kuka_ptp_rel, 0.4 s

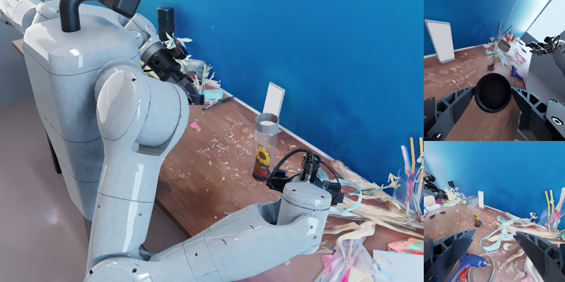R joints -123 -68 137 -125 20 32 69, 317 -291 188, 69 60 -40, 62 -78 -10, 79. L joints 34 2 -13 -117 -81 24 -38, 333 165 176, 22 -81 -54, -74 -50 46, 68. Camera -293 -807 827, 48 67 -57, 81 -58 0

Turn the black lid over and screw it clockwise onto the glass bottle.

R: PTP_REL {A1 11.16, A2 4.06, A3 -11.93, A4 1.82, A5 3.64, A6 1.23, A7 -1.71}
L: PTP_REL {A1 -3.37, A2 -5.21, A3 -2.82, A4 0.93, A5 -28.36, A6 10.27, A7 9.91}
L: GRIP(57.9)
